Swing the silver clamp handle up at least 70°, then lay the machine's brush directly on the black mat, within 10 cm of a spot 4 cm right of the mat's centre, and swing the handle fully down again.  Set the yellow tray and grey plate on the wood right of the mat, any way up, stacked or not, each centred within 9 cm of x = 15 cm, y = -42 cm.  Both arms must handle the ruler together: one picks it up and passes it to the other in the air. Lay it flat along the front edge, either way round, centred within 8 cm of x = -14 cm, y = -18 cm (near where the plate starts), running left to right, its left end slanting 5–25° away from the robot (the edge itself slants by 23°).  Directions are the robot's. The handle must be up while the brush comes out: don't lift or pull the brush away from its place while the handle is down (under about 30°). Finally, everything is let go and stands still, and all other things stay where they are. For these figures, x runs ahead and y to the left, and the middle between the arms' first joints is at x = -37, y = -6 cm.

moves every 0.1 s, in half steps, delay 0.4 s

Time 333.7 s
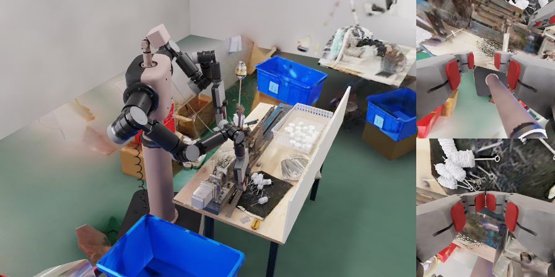C535 R547832618513595527469530410008e480734565 L521785693513598484476487404053e498732744

R495508488
R492504477497498501500
R492502477
R492500477497498501500
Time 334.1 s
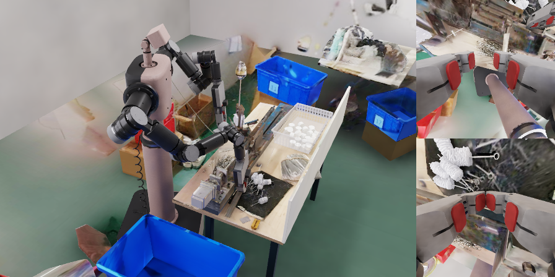C535 R547834618513595527469530410008e479735564 L521785693513598484476487404056e498732744

R491502475496498503500
R493502478 L500500500500500500505
R492502477497498501500
R489502474496496500500
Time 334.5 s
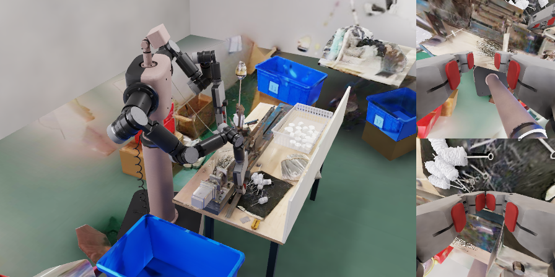C535 R546834614513596526470528409008e479736563 L521785693513598484476487404050e498732744

R492502477
R492502477497498501500
R490500472 L500500500500500500507
R492500477497498501500
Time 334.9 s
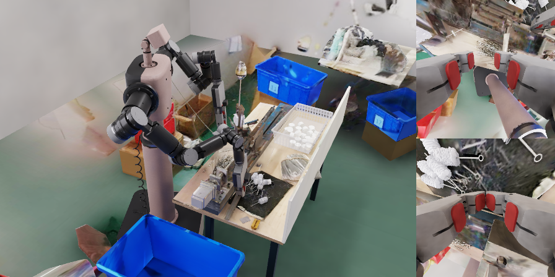C535 R544834610512597523472526408008e478737560 L521785693513598484476487404054e498732744

R492502477
R491502475497496501500
R493502476
R493502476497498501500 L500500500500500500506
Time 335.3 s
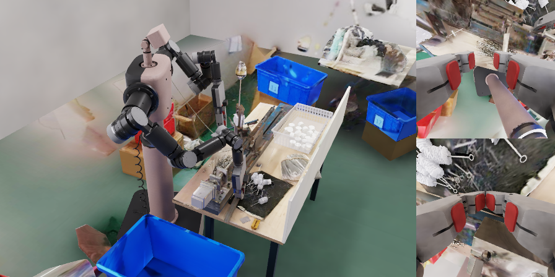C535 R543834605511597522473524407008e477737557 L521785693513598484476487404055e498732744

R491502475497498501500
R492502477497498501500 L500500500500500500505
R493502476497498501500
R491500475497498501500
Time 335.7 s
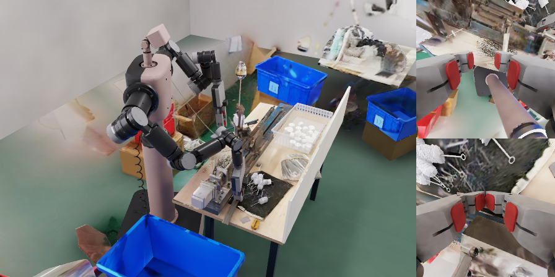C535 R541834600510597521475523406008e476738554 L521785693513598484476487404050e498732744

R492500477497498501500
R492502477
R492502480497498501500 L500500500500500500507
R492502480
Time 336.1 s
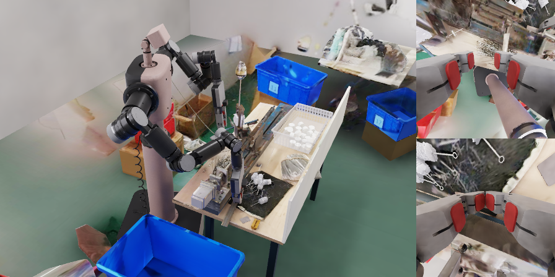C535 R539835596509598519476521405008e475738551 L521785693513598484476487404054e498732744

R495502484499496502500
R494502486
R494500486
R494502486 L500500500500500500505
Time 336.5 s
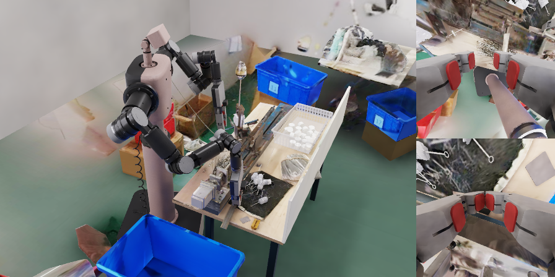C535 R538835592508598518477520405008e475738549 L521785693513598484476487404056e498732744

R495502488498498499500
R497500489 L500500500500500500505
R495502488
R496502491
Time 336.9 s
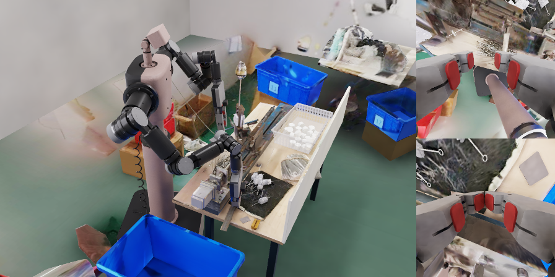C535 R537835589508598518478519404008e474738547 L521785693513598484476487404049e498732744

R498502492
R498502492
R497502494497498501500 L500500500500500500506
R497500494
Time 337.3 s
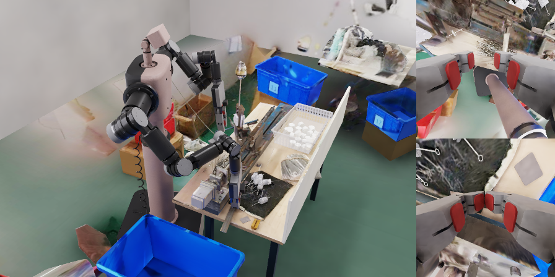C535 R536835587508598518479519404008e473739546 L521785693513598484476487404055e498732744

R497500494
R497502494
R497502494
R497500494 L500500500500500500505
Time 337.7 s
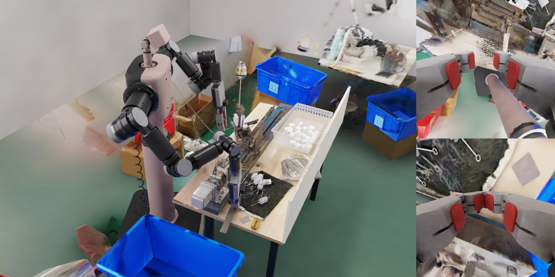C535 R536835586508598517480518404008e473739545 L521785693513598484476487404056e498732744

R498500495
R498502495 L502500501500500500505
R498502495
R497502494
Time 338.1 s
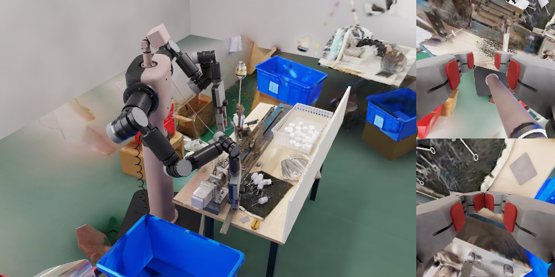C535 R535835585508598517480518404008e473739544 L521785693513598484476487404049e498732744

R497502494
R497500494
R497500496 L500500500500500500507
hold
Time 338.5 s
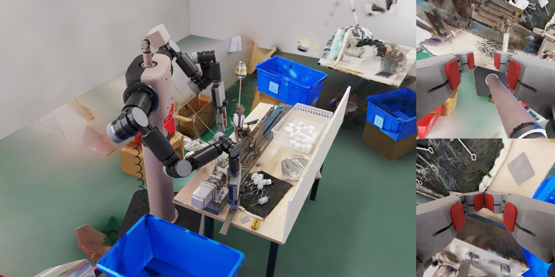C535 R535835584508598517480518404008e472739544 L521785693513598484476487404054e498732744

hold
hold
hold
R499488497 L500500500500500500505
